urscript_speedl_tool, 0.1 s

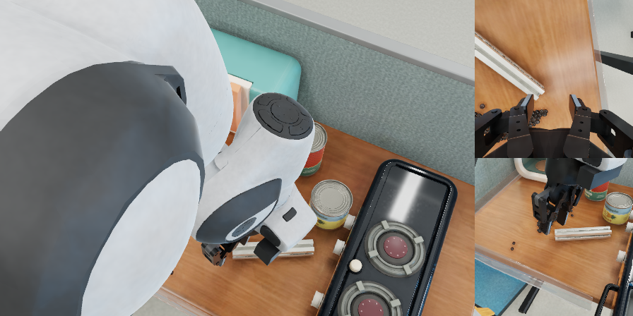R -10 786 331, -18 98 -4, -68 -16 -72, 45. Camera 851, 0 85 53, 100 0 0

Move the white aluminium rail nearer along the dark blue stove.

speedl(in_tool([0.040, -0.056, -0.016, 0.03, -0.15, -0.62]), a=5)
rq_move(119)
